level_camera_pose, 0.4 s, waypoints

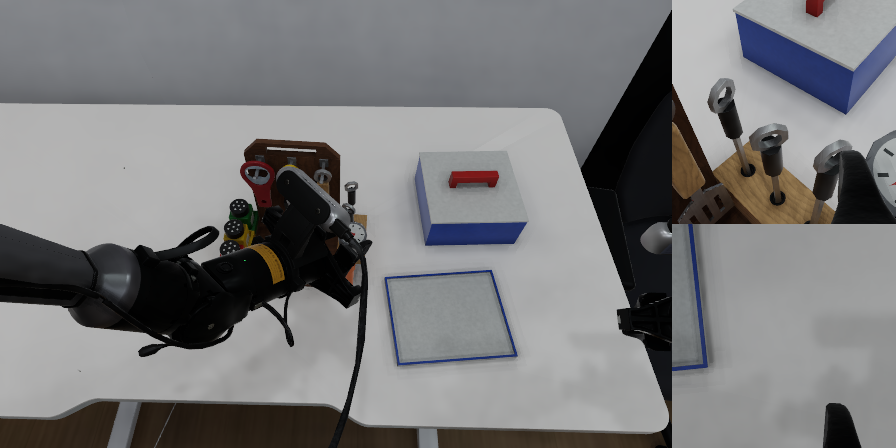R 347 476 190, 1 94 33, 100 0 -3, 36. L 17 463 293, 64 49 60, 67 3 -74, 33. Camera 634, 0 83 56, 100 0 0
R587619297501594533600500497036 L504616323564549560567503426033

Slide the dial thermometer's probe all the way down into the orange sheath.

R587619297501594533600500497037 L504618324564549559567502426000
